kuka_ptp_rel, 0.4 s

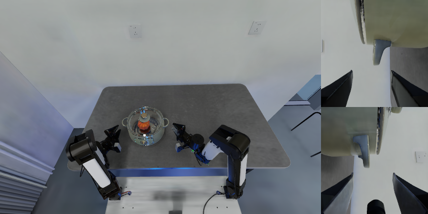R joints 42 111 25 87 1 -91, 335 -23 127, 77 64 0, 0 0 100, 49. L joints 29 105 9 96 51 90, 331 329 125, 93 -38 -3, -3 0 -100, 47. Camera -124 41 838, 66 2 -75, -1 -100 -3

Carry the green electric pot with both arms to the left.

R: PTP_REL {A1 0.65, A2 4.82, A3 10.00, A4 -6.71, A5 2.17, A6 0.40}
R: GRIP(33.6)
L: PTP_REL {A1 -8.21, A2 3.46, A3 6.46, A4 -3.39, A5 -8.20, A6 0.48}
L: GRIP(33.0)
